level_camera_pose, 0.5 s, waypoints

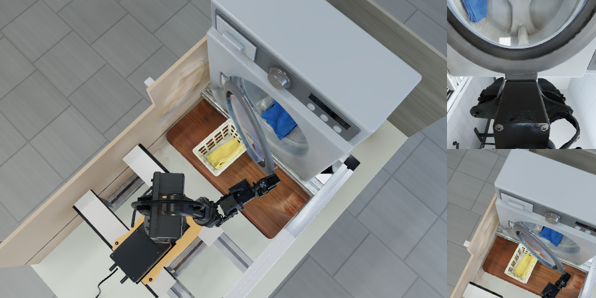R 111 840 143, 85 1 53, 1 -100 0, 47. Camera 1061, 0 97 25, 100 0 0
R528710286585501553501400500047

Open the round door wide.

R521710283586501552501400501052
